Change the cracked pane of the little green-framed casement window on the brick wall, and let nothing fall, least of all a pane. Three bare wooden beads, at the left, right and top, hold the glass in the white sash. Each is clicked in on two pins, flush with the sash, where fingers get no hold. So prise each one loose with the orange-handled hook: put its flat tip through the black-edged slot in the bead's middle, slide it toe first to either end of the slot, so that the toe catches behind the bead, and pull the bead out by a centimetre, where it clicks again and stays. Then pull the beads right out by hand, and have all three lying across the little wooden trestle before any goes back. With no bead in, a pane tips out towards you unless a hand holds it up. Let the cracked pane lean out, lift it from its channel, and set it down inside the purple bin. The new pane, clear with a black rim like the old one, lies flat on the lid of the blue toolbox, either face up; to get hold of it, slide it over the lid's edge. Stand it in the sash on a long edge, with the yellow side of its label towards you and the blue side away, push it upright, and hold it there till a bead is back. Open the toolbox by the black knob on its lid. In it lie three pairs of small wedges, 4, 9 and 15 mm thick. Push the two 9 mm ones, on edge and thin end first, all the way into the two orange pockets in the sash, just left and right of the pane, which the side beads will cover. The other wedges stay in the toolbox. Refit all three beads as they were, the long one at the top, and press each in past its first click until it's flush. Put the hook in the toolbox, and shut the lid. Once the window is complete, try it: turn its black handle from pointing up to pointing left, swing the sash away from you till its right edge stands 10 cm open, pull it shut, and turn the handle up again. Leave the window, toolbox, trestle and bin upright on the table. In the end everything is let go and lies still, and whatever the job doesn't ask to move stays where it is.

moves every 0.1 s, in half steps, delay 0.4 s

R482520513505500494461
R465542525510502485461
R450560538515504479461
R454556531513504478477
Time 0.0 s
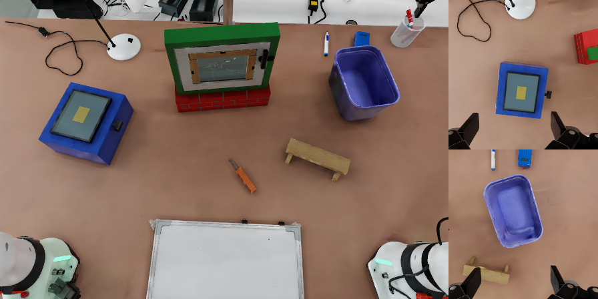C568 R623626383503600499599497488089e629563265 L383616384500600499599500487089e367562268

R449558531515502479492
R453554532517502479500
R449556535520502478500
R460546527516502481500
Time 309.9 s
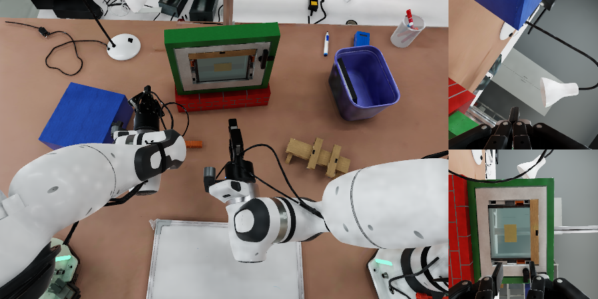C568 R504674340490500599500400501038e583577260 L434691381485509598439421498000e422584256

R502496496 L452512452479468461500
R500498496 L455510451480468459500
R500498496 L459508448480468459500e401440533
R500498496 L461506447481468457500
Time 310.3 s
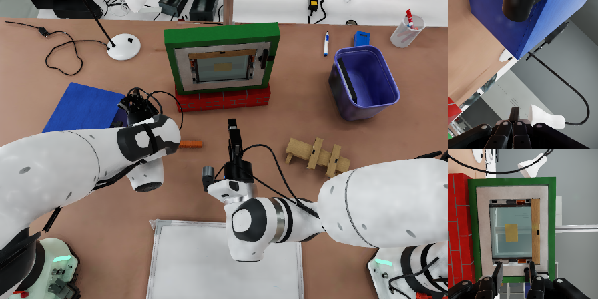C568 R504674340491500600500400500038e582578261 L425693379470520593425434490000e417580259

R500498496 L463504444481468457500
L469502442483468458500
L473500442483470458500
L478498442483470458500
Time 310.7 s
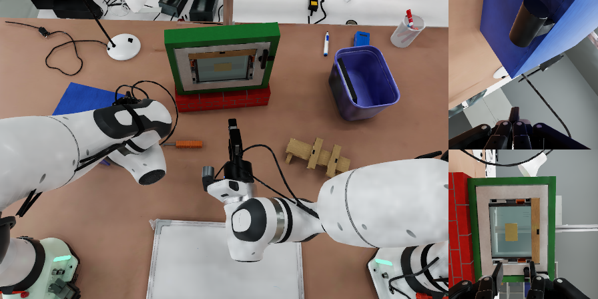C568 R504674340491500600500400500038e582578260 L418694377459531585417449478000e410575262

L480498441484470456500
L484494443486470457500
L486492444486470455500
L488488443486470455500
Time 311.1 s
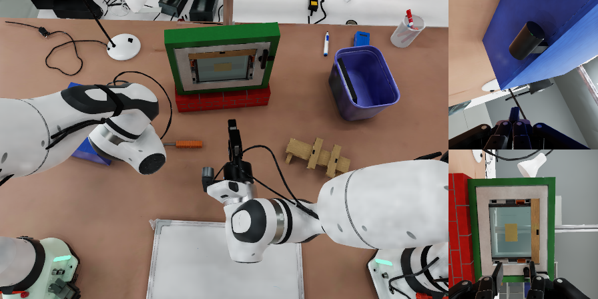C568 R504674339491500600500400500038e582578260 L413694373451543575414465464000e402571265

L491486442486470455500
L495484442488470456500
L497480443488470456500
L499476444490470457500
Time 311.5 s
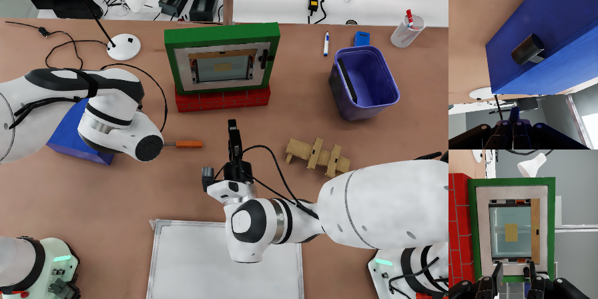C568 R504674339491500600500400500038e582578260 L410693369448555565416482448000e392567267

L499472444490470457500
L498468445492470458500
L500464446492470458500
L502460447493470456500
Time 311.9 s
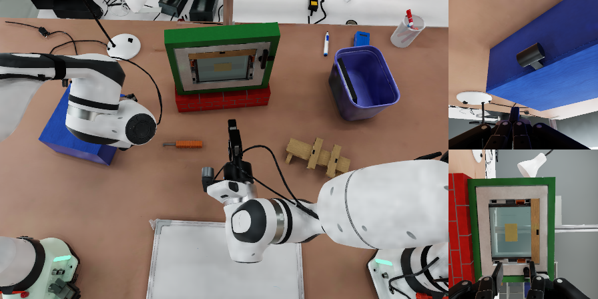C568 R504674339491500600500400500038e582578260 L409692366450568554425498434000e382564268

L506456447493470456500
L507456450494474459500e366504487
L508458453495478464500e377506483
L507462454495482469500
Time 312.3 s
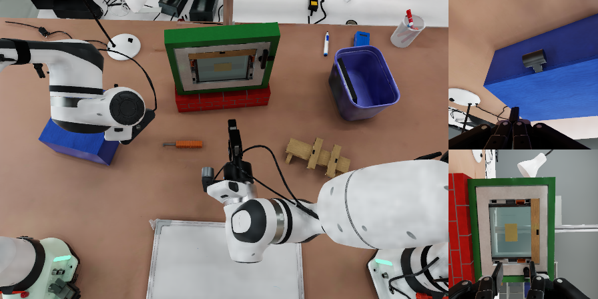C568 R504674339491500600500400500038e582578260 L408688363455577545440511421000e370563269

L508470457497490479500
L507470459497492483500
L509470460497492483500
L509468460498492481500
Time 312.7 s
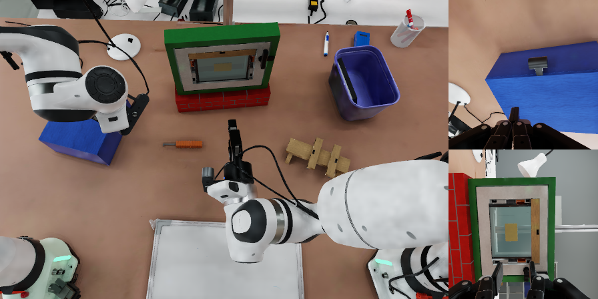C568 R504674339491500600500400500038e582578260 L409684361464585537457520412000e359563268

L508466462498490481500
L505468462499494484500
L504472464499500488500
L504478466499504493500
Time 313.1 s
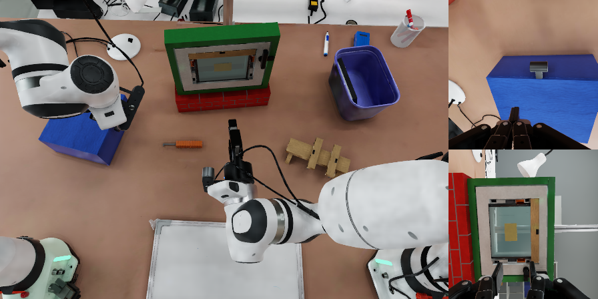C568 R504674339491500600500400500038e582578260 L410682360468588534466523409000e353563268

L504480466497506496500
L503482468499506497500
L503482468498508499500
L504482473499508497500
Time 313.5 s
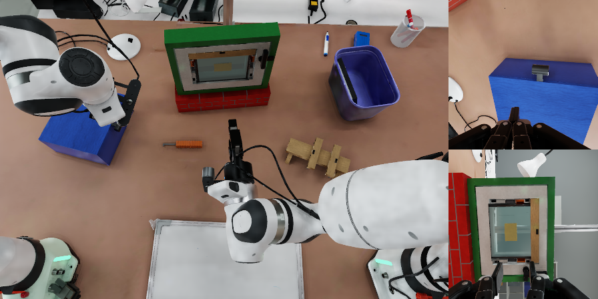C568 R504674339491500600500400500038e582578260 L410680359472590533472525407000e349564267

L504484482500506496500
L503486495500504496500
L499490502
L499494506
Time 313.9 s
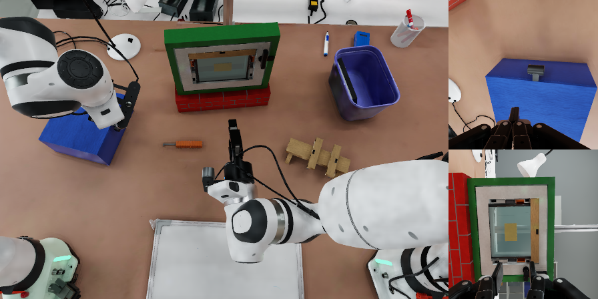C568 R504674339491500600500400500038e582578260 L410680356471590533471524407000e347564266

L499498506
L499502506
L499504506
L499504506
